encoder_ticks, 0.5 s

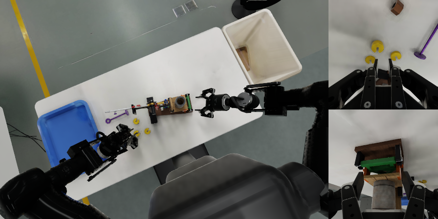R joints 51 -40 -21 87 63 -1 -1, 301 -154 91, 27 54 -80, -91 42 -3, 62. L joints -75 31 35 -99 104 -18 3, 274 205 79, 15 -24 -96, 94 33 7, 25. Camera 235 51 926, 11 -4 -99, -33 -94 0
2633,1590,1808,3043,2767,2038,2032,62,1190,2399,2452,918,3235,1843,2082,25

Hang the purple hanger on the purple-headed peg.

2633,1591,1808,3043,2767,2038,2033,63,1183,2405,2513,1133,3402,1989,1905,24
